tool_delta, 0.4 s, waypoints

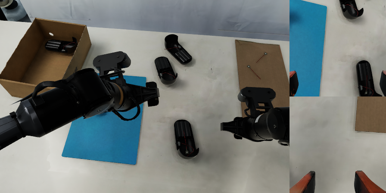R 275 605 261, 4 94 34, 100 -1 -7, 52. L -27 522 313, 30 83 46, 95 -32 -3, 100. Camera 722, 0 85 52, 100 0 0

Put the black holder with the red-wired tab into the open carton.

R506540492499504504510 L472538535502499499500
